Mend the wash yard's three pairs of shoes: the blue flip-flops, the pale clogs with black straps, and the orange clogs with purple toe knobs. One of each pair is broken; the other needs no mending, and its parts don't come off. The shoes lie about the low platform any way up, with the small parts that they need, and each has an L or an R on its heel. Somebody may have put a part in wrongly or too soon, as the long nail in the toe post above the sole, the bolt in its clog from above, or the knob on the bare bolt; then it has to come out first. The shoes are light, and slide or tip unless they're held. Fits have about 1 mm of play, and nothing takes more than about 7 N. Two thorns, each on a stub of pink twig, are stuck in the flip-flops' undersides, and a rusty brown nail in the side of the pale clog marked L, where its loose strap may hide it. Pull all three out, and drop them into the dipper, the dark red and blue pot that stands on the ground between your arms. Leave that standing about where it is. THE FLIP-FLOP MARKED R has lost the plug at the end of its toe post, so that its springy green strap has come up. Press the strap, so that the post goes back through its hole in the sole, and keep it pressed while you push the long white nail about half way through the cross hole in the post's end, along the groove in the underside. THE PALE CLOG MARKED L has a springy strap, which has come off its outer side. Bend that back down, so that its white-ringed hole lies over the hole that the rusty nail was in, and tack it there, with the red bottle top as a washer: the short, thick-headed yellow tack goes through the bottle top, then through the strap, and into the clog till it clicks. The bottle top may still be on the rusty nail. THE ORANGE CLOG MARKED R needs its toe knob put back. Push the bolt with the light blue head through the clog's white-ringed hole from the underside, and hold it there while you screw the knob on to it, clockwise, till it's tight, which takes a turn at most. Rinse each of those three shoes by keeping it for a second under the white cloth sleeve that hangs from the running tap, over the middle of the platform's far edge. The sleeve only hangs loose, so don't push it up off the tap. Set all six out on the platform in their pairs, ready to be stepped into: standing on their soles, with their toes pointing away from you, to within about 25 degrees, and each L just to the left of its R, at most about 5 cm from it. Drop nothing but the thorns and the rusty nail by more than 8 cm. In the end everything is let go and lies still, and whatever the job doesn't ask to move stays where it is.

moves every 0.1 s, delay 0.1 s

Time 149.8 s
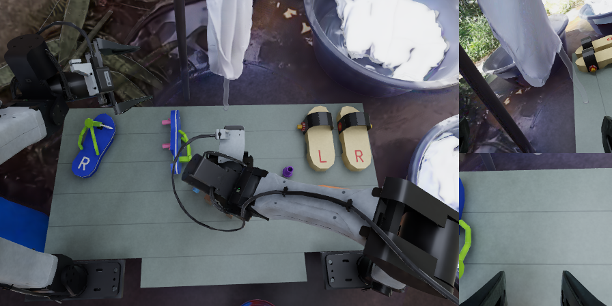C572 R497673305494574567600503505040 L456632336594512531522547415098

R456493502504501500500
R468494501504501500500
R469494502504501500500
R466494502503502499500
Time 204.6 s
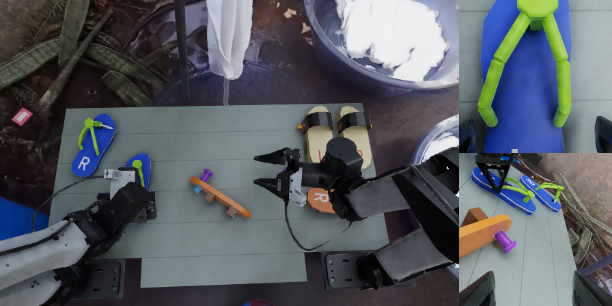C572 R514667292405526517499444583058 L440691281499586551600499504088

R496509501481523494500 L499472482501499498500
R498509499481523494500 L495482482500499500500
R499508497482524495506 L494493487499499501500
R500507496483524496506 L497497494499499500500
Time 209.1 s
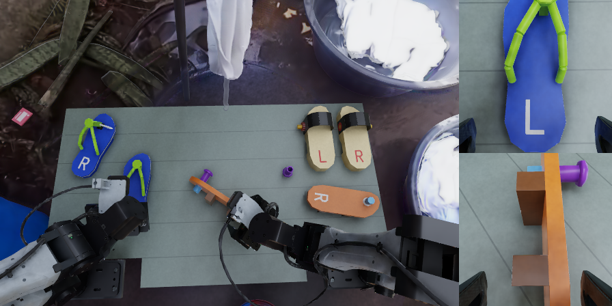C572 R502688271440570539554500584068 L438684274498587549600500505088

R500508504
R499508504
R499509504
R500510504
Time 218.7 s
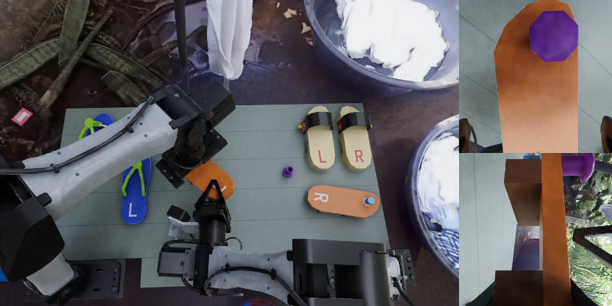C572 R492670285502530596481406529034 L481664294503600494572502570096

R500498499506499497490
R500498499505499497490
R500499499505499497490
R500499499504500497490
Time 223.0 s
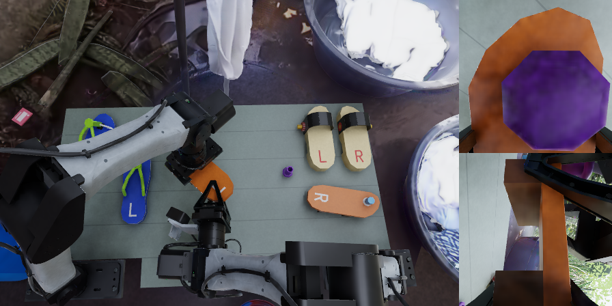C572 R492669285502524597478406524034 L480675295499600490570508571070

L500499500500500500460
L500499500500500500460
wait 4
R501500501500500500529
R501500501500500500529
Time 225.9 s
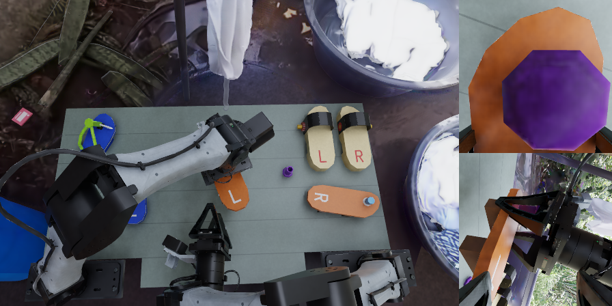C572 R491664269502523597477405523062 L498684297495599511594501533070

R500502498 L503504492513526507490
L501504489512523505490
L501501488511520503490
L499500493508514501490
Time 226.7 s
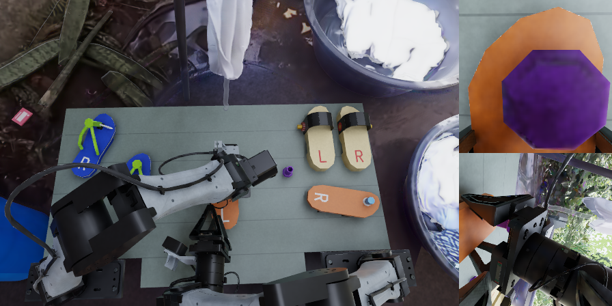C572 R491665269502524597478405524062 L497695290493597521600506506070

L500498503504503500490
L501497503504502500490
L501499503504502500490
L501502504504502500490
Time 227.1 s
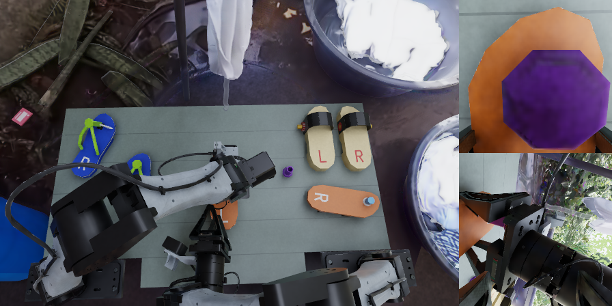C572 R491665269502524597478405524062 L497696290493597521600506505070

L501504503504502500490
L500504503504502501490
L499503502503502502490
L499503502503502502490
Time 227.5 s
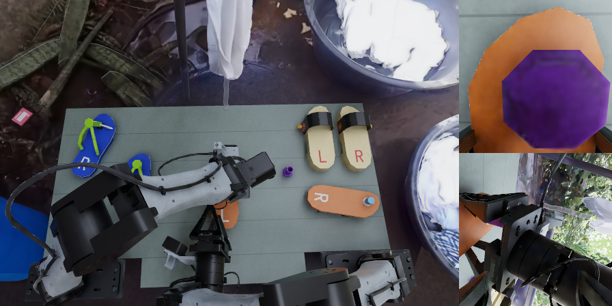C572 R491665269502524597478405524062 L497697290494597522600505505070

L499502502503502502490
L499502502503502502490
L499502502503502502490
L499502502503502501490
L499502501
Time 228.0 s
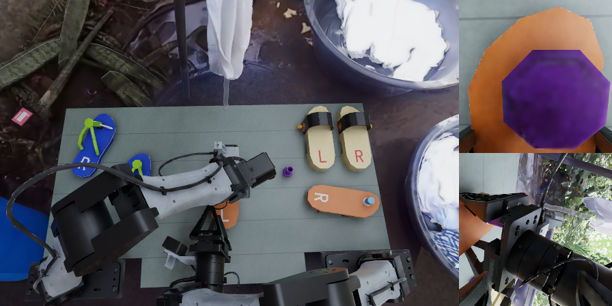C572 R491665269502524597478405524062 L497697290494597524600505504070

hold
hold
hold
hold
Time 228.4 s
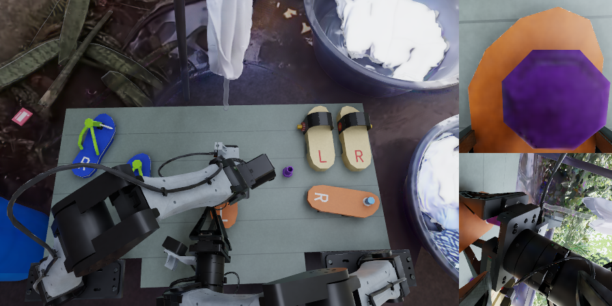C572 R491665269502524597478405524062 L497697291493597525600506503070

L500500499500500500529
L500500499500500500529
L500500500500499500523
hold
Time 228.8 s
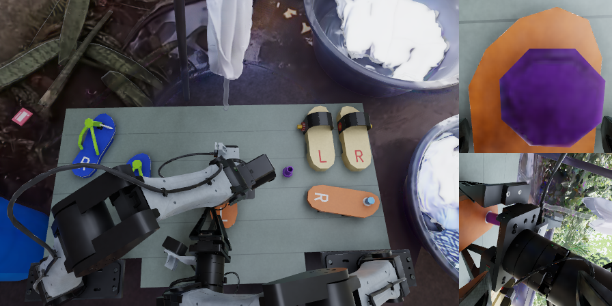C572 R491665269502524597478405524062 L497697291493596526600506503097

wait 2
L501498500
L502496500
L508482502501498496500
L516469505503497493500
L518467506503497492500
L511458503503499493500
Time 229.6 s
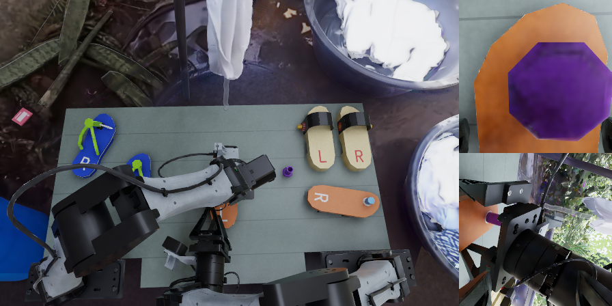C572 R491665269502524597478405524062 L497696290493596525600507504097

L500453499501501496500
R501501501500501501500 L488452502501502496500
R503501501 L480456506501502496500
R503502502500501503500 L474464507500503497500
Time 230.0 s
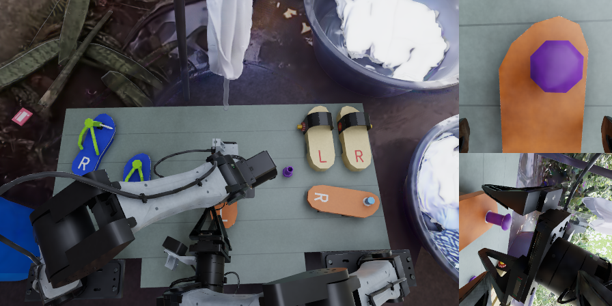C572 R492665269503524597478405524062 L495684289494596526600505502097

R510504506501504507500 L466476512500501499500
R517507510501507511500 L461485514
R520508512501508512500 L464489512500500498500
R524509513502510516500 L472498509500500498500
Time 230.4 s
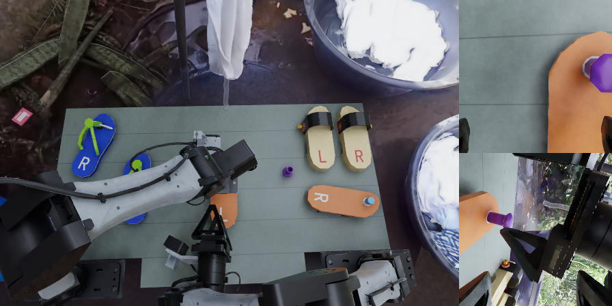C572 R493666269503524597484404524062 L482681292492596526600508503097

R527510515502512521500 L479505505499500498500
R530511517503514525500 L486505501
R530512517503515527500 L492499501
R529509515503515529500 L499494503500500497500
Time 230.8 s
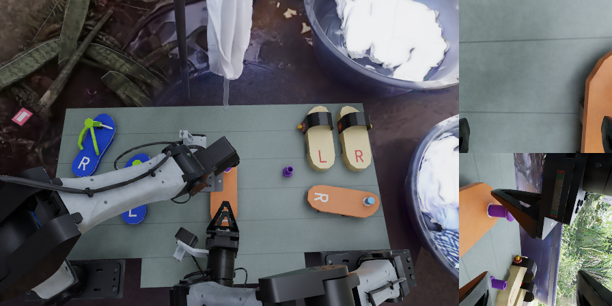C572 R500668272508522597506403522062 L476684292490596525600509503097

R530508515502515529500 L500493503500500496500
R531508514502515529494 L500492503500500496500
R530506514502515530494 L500493502500500497500
R529504514502515530500 L501494502
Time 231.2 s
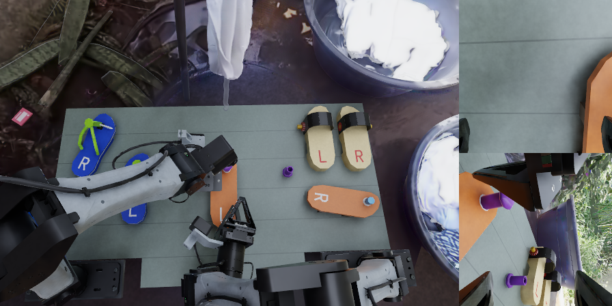C572 R507672276514522597530406517056 L476683293493597525600507503097

R529504514502515531500 L501498500
R529502514503515531500
R529501514503515531500
R528502513503515531500
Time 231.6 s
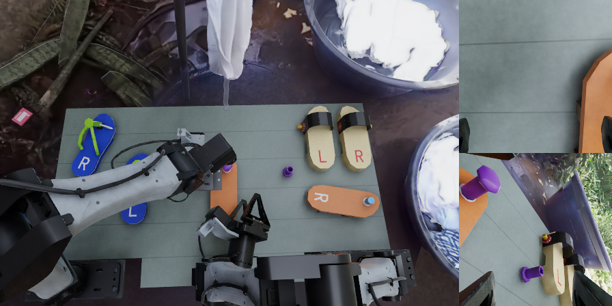C572 R515676279520523595554416509056 L477683293494597525600506502097

R529502513502515530500
R529502513502515530494
R529502513502515529494
R529503512503515528500
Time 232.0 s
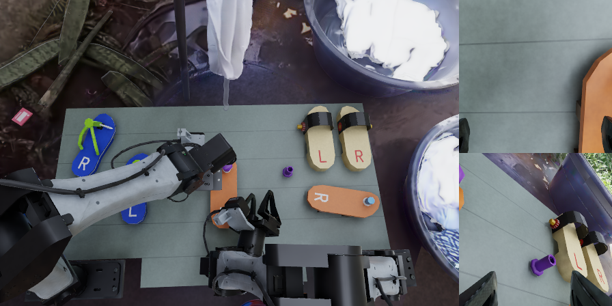C572 R522679282525527593575434499051 L477683293494597525600506502097

R529504511503515528500
R529504511503515528500
R529503511503515528500
R529503511502515527500
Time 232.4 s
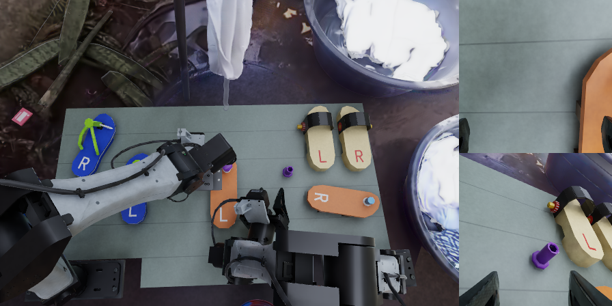C572 R529682286529531591588455487051 L477683293494597525600506502097

R529504511502515527500
R531506511502514523500
R531507510501512520500
R524504507500509513500
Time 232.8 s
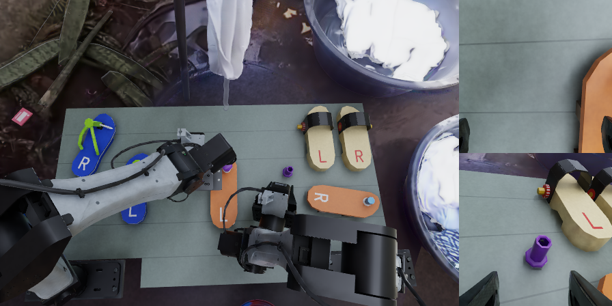C572 R537686289532537588594479475051 L477683293494597525600506502097

R521502507500507508500
R518503509500505507500
R520503510500505506500
R519500508499504502500
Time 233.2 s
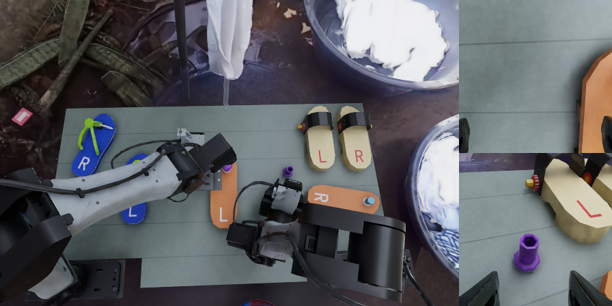C572 R541689291533539586594487470051 L477683293494597525600506502097

R511498507499503503500
R504497507500502505500
R501496507501502507500
R501496507501502507500
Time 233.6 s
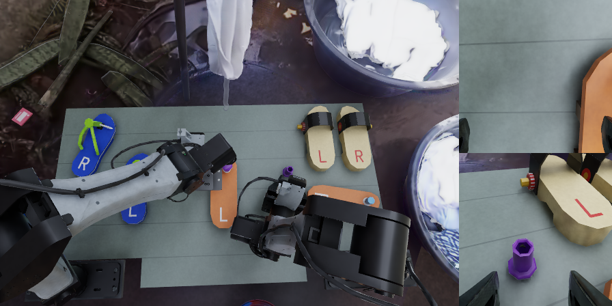C572 R541690293532540586594491468051 L477683293494597525600506502097

R502496507501502507500
R503495505501502505500
R506495503500502503500
R507495502500502503500
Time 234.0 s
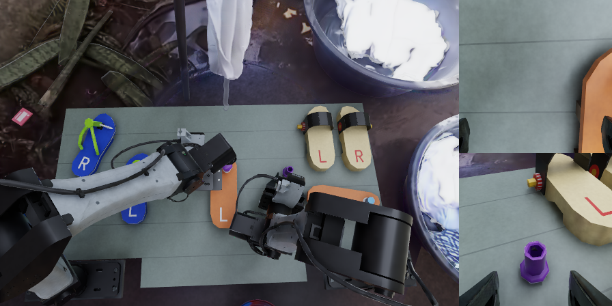C572 R540690295531540586595495468051 L477683293494597525600506502097

R507495502500502503500
R507495502500502502500
R507495502500502502500
R504496502
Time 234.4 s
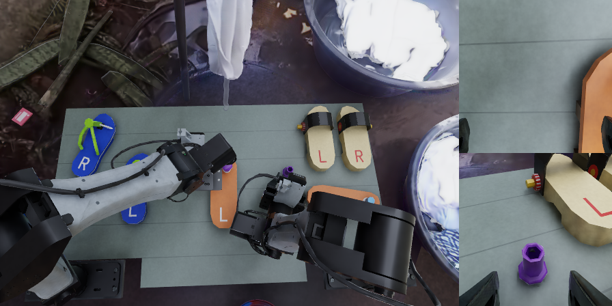C572 R541690295531541586594496467051 L477683293494597525600506502097

R503498501
hold
hold
hold
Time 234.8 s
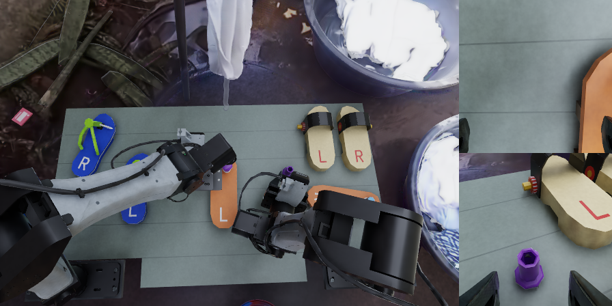C572 R542689295532541586594497467051 L477683293494597525600506502097

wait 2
R502503503499499497500
R505507506498497493500
R507509510497497492500
R509510509497497492500
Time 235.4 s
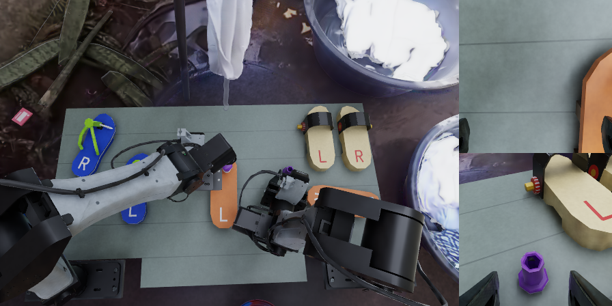C572 R541690298530541586594500467051 L477683293494597525600506502097

R509510508497498492500
R508511505496498492500
R507510502497499492500
R506510502498499494500
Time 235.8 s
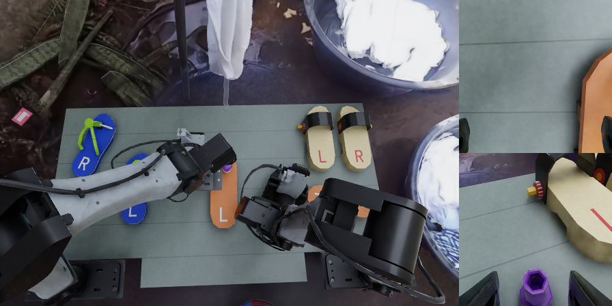C572 R542690301530541586595498468051 L477683293494597525600506502097

R505509504499500498500
R505508505500501499500
R506508503499501498500
R505509501499500497500
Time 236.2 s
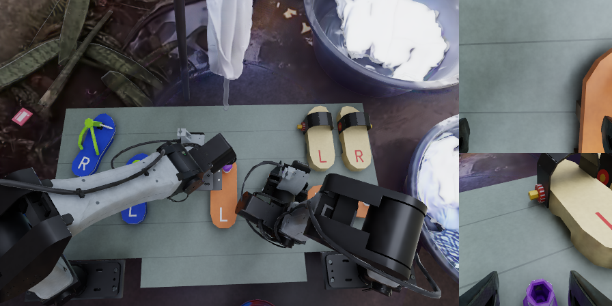C572 R542690303529540587594503467051 L477683293494597525600506502097

R505509499498500496500
R506509497497499495500
R506509497498500495500
R506509497498500495500
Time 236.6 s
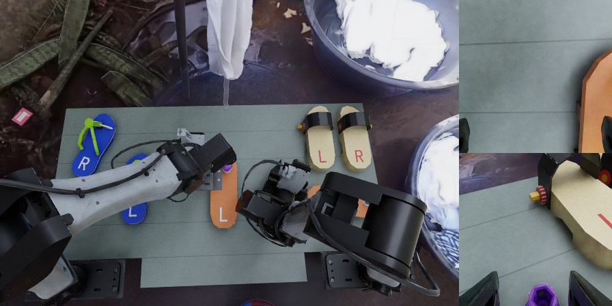C572 R542690303529540587594502467051 L477683293494597525600506502097

R504508498498500496500
R503506498499500497500
R502503499
R501502500
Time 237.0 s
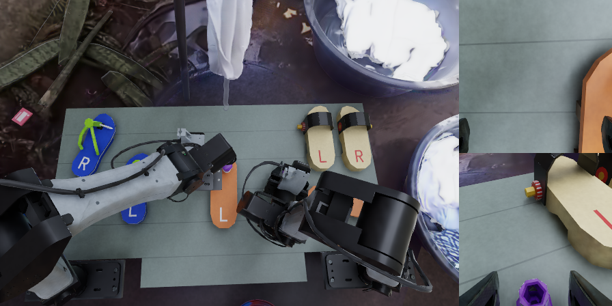C572 R543692303530541586594499467051 L477683293494597525600506502097

hold
hold
R499499500500500500460
R499499500500500500460
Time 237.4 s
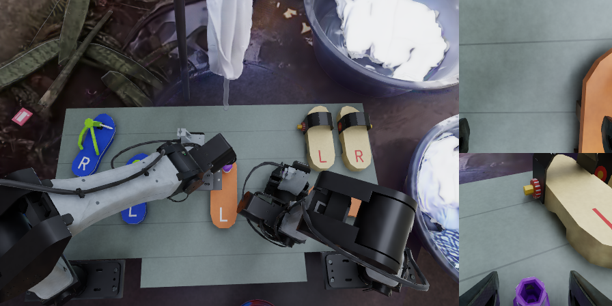C572 R543693303530541586594498467030 L477683293494597525600506502097

R499499501500500500471
R498499501500500501482
R499499500500500500483
R499499500500500500482
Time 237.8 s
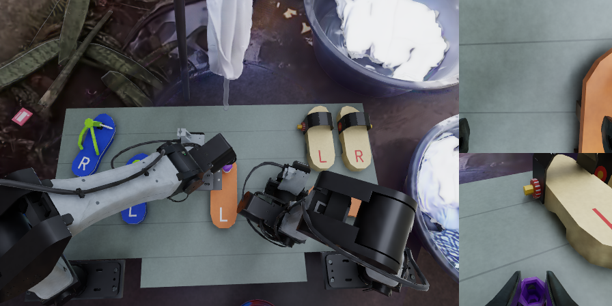C572 R543693303531541586594498467018 L477683293494597525600506502097

R498499501
R498499501
R498499501
R498499501
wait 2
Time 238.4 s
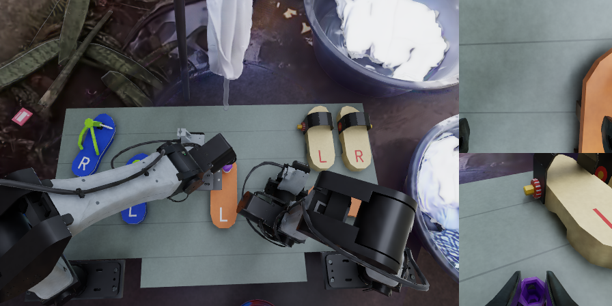C572 R543693303530541586594498467018 L477683293494597525600506502097

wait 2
R502494498498498499490
R503488497495497497490
R502479496491492498490
R500473497488489501490
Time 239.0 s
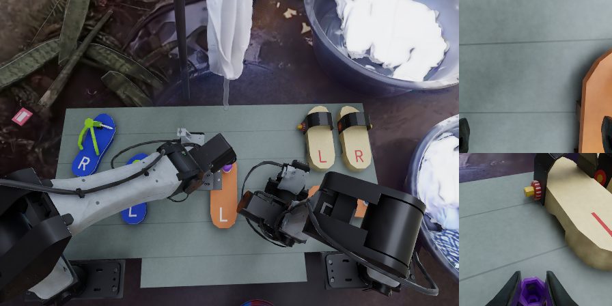C572 R543689302529543585595496470018 L477683293494597525600506502097

R499473496486486506490
R497477495484483509490
R492478497483483511490
R485477500482483512490
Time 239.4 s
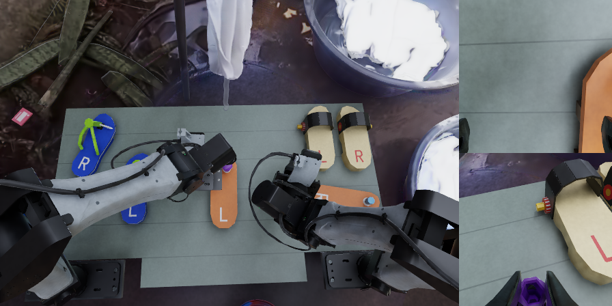C572 R543678303514555582598504481018 L477683293494597525600506502097

R484482499480484511490
R482483499479485511490
R482487499478486511490
R483489498478487511490
